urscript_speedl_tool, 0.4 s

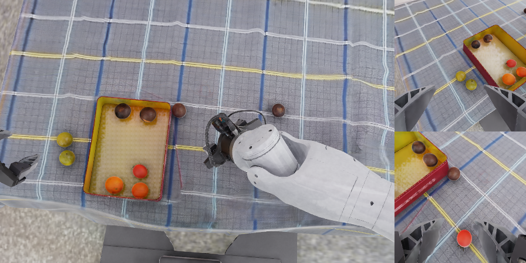R 52 953 225, -31 88 36, 77 1 63, 50. L -368 864 188, 35 82 46, 80 0 -61, 75. Camera 1035, 0 97 25, 100 0 0

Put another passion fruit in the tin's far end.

speedl(in_tool([-0.085, 0.260, -0.030, -0.06, 0.07, 0.12]), a=5) # right
rq_move(93) # right
speedl(in_tool([0.000, 0.000, 0.000, 0.00, 0.00, 0.00]), a=5) # left
rq_move(14) # left
